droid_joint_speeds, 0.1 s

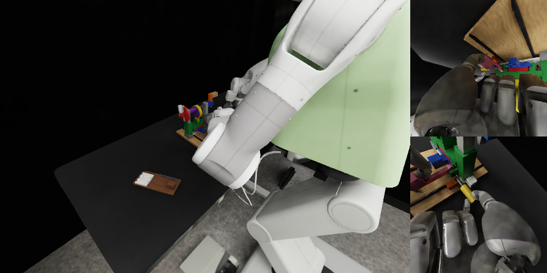R joints 76 -40 -16 80 76 -44 -13, 447 -109 47, 61 63 -47, 68 -13 72, 15, tips -42 -84 194, -41 -106 195, -24 -79 96, -4 -83 91, 16 -88 80. L joints 36 -31 22 93 -136 0 -28, 388 -14 60, 20 -32 -93, 97 -8 24, 25, tips -43 78 196, -44 112 197, -25 76 99, -5 79 94, 14 82 85. Camera -67 610 564, 53 -62 -57, -76 -65 0

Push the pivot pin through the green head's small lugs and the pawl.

[0.00, 0.00, 0.00, 0.00, 0.00, 0.00, 0.00, 1.00, 0.000, 0.000, 0.000, 0.000, 0.000, 0.000, 0.000, 0.000, 0.000, 0.000, 0.000, 0.000, 0.000, 0.000, 0.000, 0.00, 0.02, -0.01, -0.06, -0.01, -0.04, 0.03, 1.00, 0.000, 0.000, 0.000, 0.000, 0.000, 0.000, 0.000, 0.000, 0.000, 0.000, 0.000, 0.000, 0.000, 0.000, 0.000]
